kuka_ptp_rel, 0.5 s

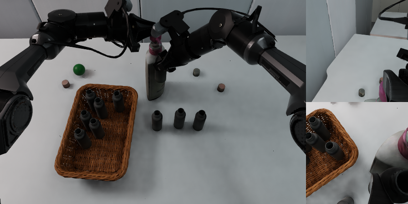R joints 23 120 -102 31 49 -40, 456 -16 198, 30 57 -77, 75 -64 -18, 30. L joints -13 127 -109 92 -58 -79, 503 8 275, 33 -90 -28, -94 -34 0, 9. Camera 3 2 696, 55 1 -84, 0 -100 -1

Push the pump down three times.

R: PTP_REL {A1 0.05, A2 0.28, A3 -0.07, A4 -0.20, A5 0.05, A6 0.16}
R: GRIP(19.6)
L: PTP_REL {A1 -0.02, A2 2.59, A3 3.24, A4 -0.25, A5 0.83, A6 2.78}
L: GRIP(8.6)
